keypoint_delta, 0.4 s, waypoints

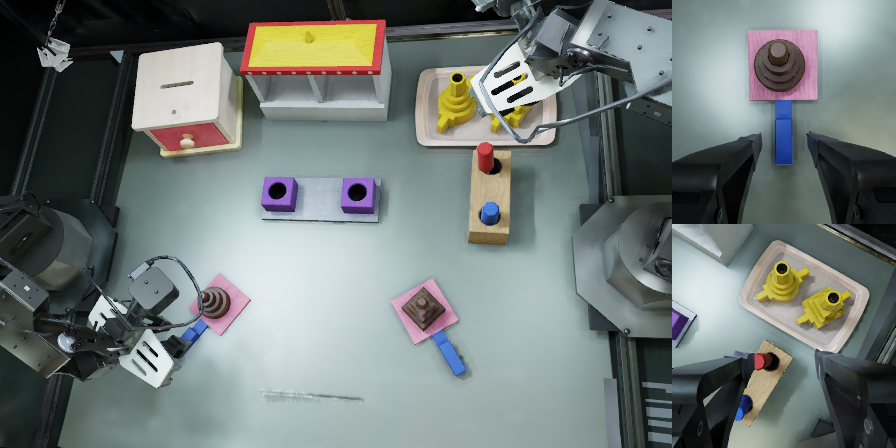R 104 632 399, -19 90 38, 91 1 42, 44. L -395 803 139, 23 94 26, 76 0 -65, 37. Camera 854, -17 92 35, 98 18 0

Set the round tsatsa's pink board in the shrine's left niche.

R500500500496500498504500502 L500535500497500503504500497
